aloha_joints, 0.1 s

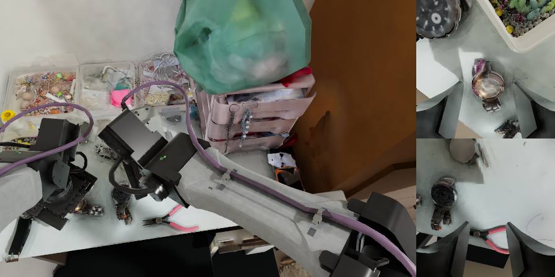R joints 43 98 70 -35 13 25, 295 17 93, 47 14 -87, 27 -96 -1, 48. L joints -10 96 53 -39 -18 -64, 286 200 21, 19 27 -94, 82 -58 0, 66. Camera 72 -11 673, 46 -14 -88, -16 -98 8
[-0.178, 1.670, 0.923, -0.679, -0.306, -1.112, 0.76, 0.759, 1.715, 1.228, -0.615, 0.223, 0.437, 0.55]

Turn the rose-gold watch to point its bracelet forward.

[-0.178, 1.670, 0.923, -0.678, -0.307, -1.112, 0.71, 0.759, 1.715, 1.228, -0.615, 0.223, 0.437, 0.55]
